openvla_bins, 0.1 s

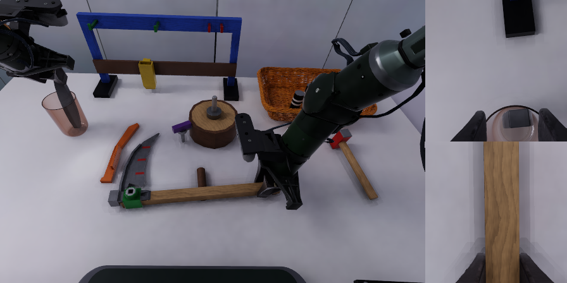R 102 94 477, -30 68 67, -11 -72 68, 20. L -341 -138 490, -2 17 99, 100 7 1, 36. Camera 439, 3 -65 -76

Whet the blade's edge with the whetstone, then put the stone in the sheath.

128 128 128 128 128 128 0 128 129 130 128 128 128 91
